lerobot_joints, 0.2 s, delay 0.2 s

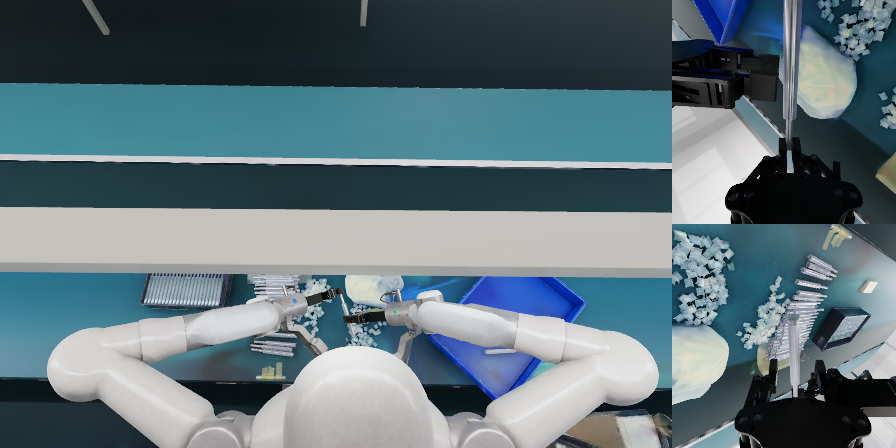R joints -75 121 61 -132 -34 -22 23, 284 -23 210, 10 66 -74, -35 72 60, 40. L joints 76 121 -52 -131 25 6 -15, 354 21 212, 40 -71 -58, 1 64 -77, 5. Camera 67 26 1244, 43 0 -90, 1 -100 0
{"right_j1.pos": -75.2, "right_j2.pos": 121.3, "right_j3.pos": 60.5, "right_j4.pos": -132.0, "right_j5.pos": -33.8, "right_j6.pos": -22.3, "right_j7.pos": 23.2, "right_grip.pos": 58, "left_j1.pos": 75.6, "left_j2.pos": 121.1, "left_j3.pos": -52.0, "left_j4.pos": -131.2, "left_j5.pos": 24.9, "left_j6.pos": 6.2, "left_j7.pos": -15.3, "left_grip.pos": 8}

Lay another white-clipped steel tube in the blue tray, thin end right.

{"right_j1.pos": -75.2, "right_j2.pos": 121.3, "right_j3.pos": 60.5, "right_j4.pos": -132.0, "right_j5.pos": -33.9, "right_j6.pos": -22.3, "right_j7.pos": 23.2, "right_grip.pos": 59, "left_j1.pos": 76.5, "left_j2.pos": 122.4, "left_j3.pos": -54.3, "left_j4.pos": -131.8, "left_j5.pos": 28.6, "left_j6.pos": 2.6, "left_j7.pos": -13.1, "left_grip.pos": 0}
